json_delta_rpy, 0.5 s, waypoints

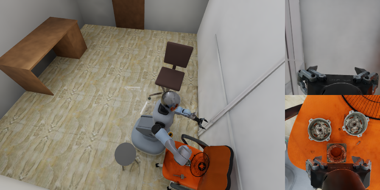R 301 -252 82, 0 0 -100, 47 -89 0, 88. L 544 199 169, 96 -16 -23, -16 -99 1, 103. Camera 20 -667 1760, -21 52 -83, 93 37 0

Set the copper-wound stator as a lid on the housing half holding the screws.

{"right": {"position": {"x": -0.2, "y": 0.6, "z": -53.0}, "rotation": {"roll": -0.2, "pitch": 0.3, "yaw": 0.0}}}
